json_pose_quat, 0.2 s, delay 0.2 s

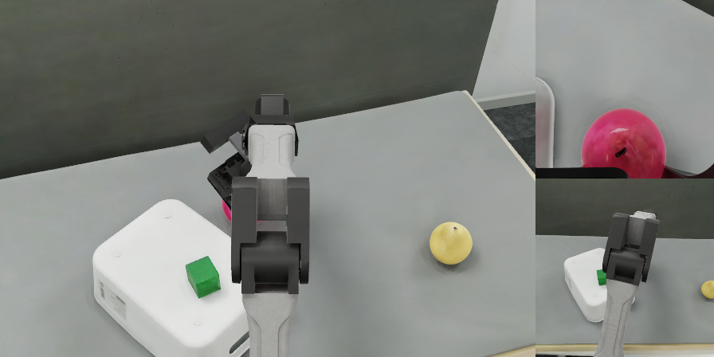R 409 -267 36, 46 8 -89, 17 -98 0, 68. Camera -241 175 961, 56 -40 -73, -59 -81 0
{"arm": {"position": [0.409, -0.267, 0.036], "rotation": [0.022, -0.967, -0.084, -0.237], "gripper": 0.068}}

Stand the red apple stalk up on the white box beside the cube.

{"arm": {"position": [0.422, -0.252, 0.124], "rotation": [0.010, -0.965, -0.081, -0.251], "gripper": 0.062}}
